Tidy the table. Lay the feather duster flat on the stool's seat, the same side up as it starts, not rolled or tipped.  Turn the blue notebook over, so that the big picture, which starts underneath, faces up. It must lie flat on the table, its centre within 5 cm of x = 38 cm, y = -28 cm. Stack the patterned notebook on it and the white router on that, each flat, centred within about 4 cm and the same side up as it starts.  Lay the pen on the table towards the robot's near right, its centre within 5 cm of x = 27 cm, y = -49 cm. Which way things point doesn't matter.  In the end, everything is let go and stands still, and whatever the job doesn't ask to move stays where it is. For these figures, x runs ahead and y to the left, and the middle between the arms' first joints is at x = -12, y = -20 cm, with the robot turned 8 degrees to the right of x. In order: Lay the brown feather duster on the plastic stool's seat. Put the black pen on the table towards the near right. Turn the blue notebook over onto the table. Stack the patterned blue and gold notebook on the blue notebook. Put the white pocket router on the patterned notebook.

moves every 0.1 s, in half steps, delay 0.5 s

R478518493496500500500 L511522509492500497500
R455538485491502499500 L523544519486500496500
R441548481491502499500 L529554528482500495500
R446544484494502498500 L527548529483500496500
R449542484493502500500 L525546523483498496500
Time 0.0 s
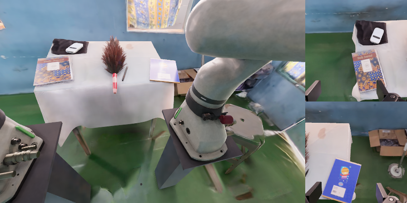C547 R547513416492588546597497524088e565467266 L375515374489589545597500523088e425466232

R446544484491502499500 L528548523483498496500
R445544486491502499500 L529548525483500496500
R446544484491502499500 L529548525484500495500
R446544484491502499500 L526548526484500495500
R446544484491502499500 L526548526483500496500
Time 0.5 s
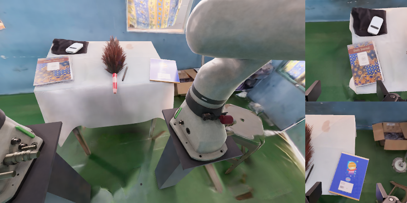C547 R536522412493591541597497523088e566465268 L381526378492594533597500523088e422457242

R446544484491502499500 L528548527482498495500
R446542484491502499500 L529548525483498496500
R446544484491502499500 L527548524483500496500
R444544483491502499500 L527548524483500496500
R446544484491502499500 L529548525483500494500
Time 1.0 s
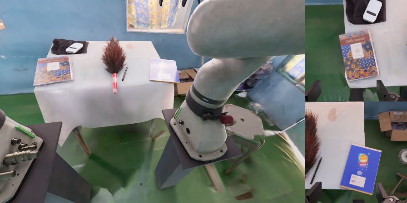C547 R522534407495594533598498522088e566460273 L388539383496598518597500523088e418447258

R444542483491502499500 L518528516490500496500
R444542483491502499500 L506504506
R444542483493502500500 L499492497
R446544484493502500500 L499498494
R446544484491502499500
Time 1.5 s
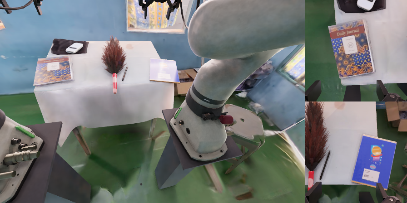C547 R509545402496597525598499521088e563453282 L395552389499600503597500524088e414441276

R443544485491502499500
R443542485491502499500
R445544482491502499500
R445544482491502499500
R443544485491502499500
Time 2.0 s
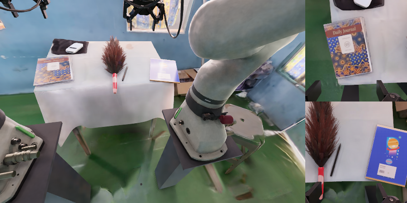C547 R496556398497598518598499519088e558446294 L396554390500600500597500524088e412440282

R446544484491502499500
R453540489491502499500
R470524495
R476518497496500500500
R477518492
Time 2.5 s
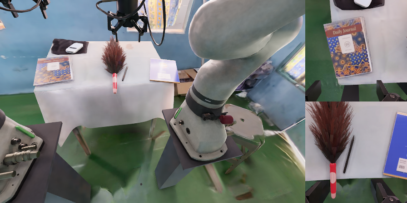C547 R482568393499600509598500518088e550441309 L396554390500600500597500524088e412440282

R475522491497500498500
R481518497
R484512499498502499500
R485512498
R488512497497500501500
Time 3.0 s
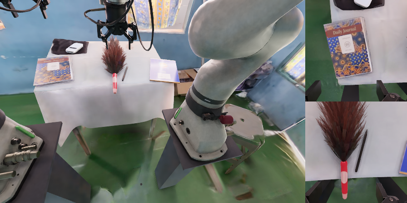C547 R472575390499600503599500517088e543440322 L396554390500600500597500524088e412440282

R489510498
R489510498
R489508498498500499500
R494506498
R496502502
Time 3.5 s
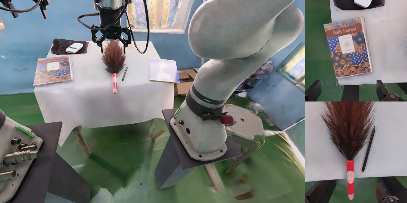C547 R468579389500600501599500516088e540440328 L396554390500600500597500524088e412440282

hold
hold
hold
R502532501500498500460
R501560503500496500460
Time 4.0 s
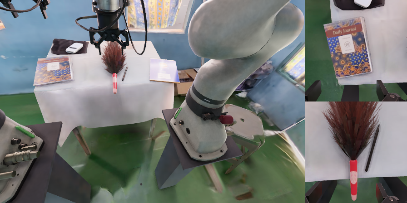C547 R466581388500600500599500516088e539441331 L396554390500600500597500524088e412440282

R500562504500498500460
R498558506500498500464
R500556504500498500474
R497554501500498500484
R498558503502500501494
R497558505
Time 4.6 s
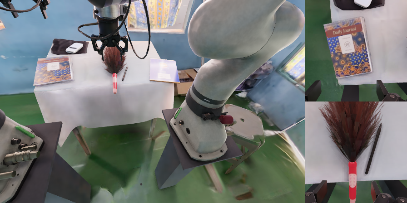C547 R466588388500600499598500518069e536442338 L396554390500600500597500524088e412440282

R498554499
R499538502
R497516508
R498510499
R500510500
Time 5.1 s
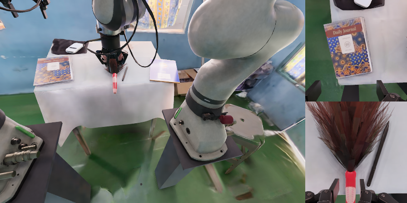C547 R466602389500600500598500519037e532447353 L396554390500600500597500524088e412440282

R501504503500500500462
R499502502500498500462
R500502500500498500466
R500502500500500500476
R500502500500500500486
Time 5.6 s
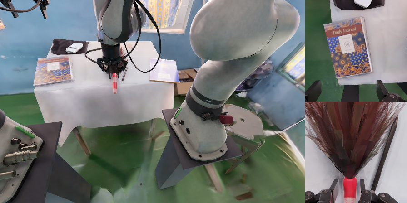C547 R466610388500600500598500519037e527451360 L396554390500600500597500524088e412440282

R500502500500500500489
R499464502500500500489
R499424502500500500489
R514398504
R526406500
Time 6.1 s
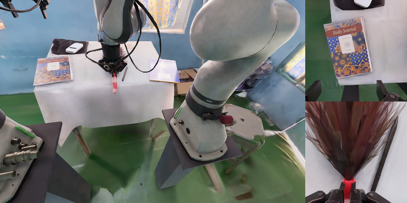C547 R466610389500600500598500519011e527451360 L396554390500600500597500524088e412440282

R539422506
R547424516
R553424517
R552426514
R531458508
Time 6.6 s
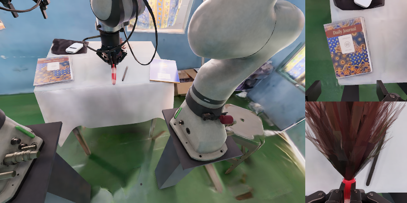C547 R467596390500600501598500519011e534445347 L396554390500600500597500524088e412440282

R510486499
R497508493
hold
hold
hold
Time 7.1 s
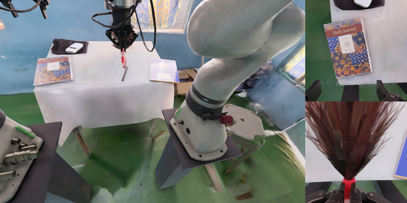C547 R477578394500600500598500519011e542440325 L396554390500600500597500524088e412440282

hold
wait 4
R529500507
R558500513
R577502516500502500490
R571502512
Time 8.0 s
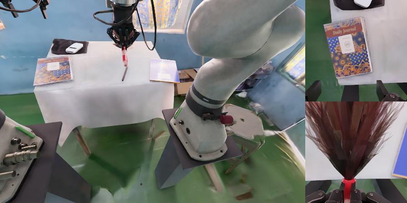C547 R479577394500600500598500519011e543440323 L396554390500600500597500524088e412440282

R566502511
R569500515499502502490
R570502516
R569502515
R570500514500500500490
R571500515503502499490
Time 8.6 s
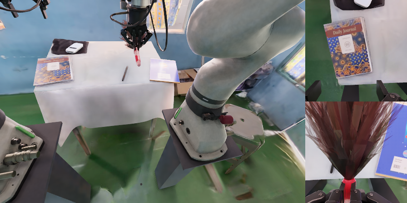C547 R494577397501600500598500518011e546440318 L396554390500600500597500524088e412440282

R571502515
R571502515
R570502516
R572500517500502500490
R571502515
